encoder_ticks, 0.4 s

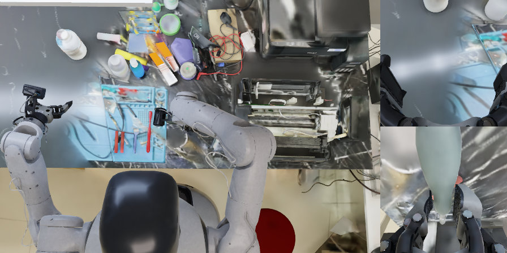R joints 32 -85 -57 -89 14 -19 41, 401 -87 67, -1 -2 -100, 100 -6 -1, 29. L joints 89 -67 -116 -116 51 -19 -67, 447 404 173, 77 -13 -62, -16 -99 1, 121. Camera 193 -103 1484, 13 0 -99, 4 -100 0
2412,1077,1400,1031,2203,1832,2512,29,3056,1283,724,729,2624,1826,1288,121

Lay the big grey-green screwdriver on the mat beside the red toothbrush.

2408,1052,1424,1021,2047,1736,2458,0,3056,1283,724,729,2624,1826,1288,121
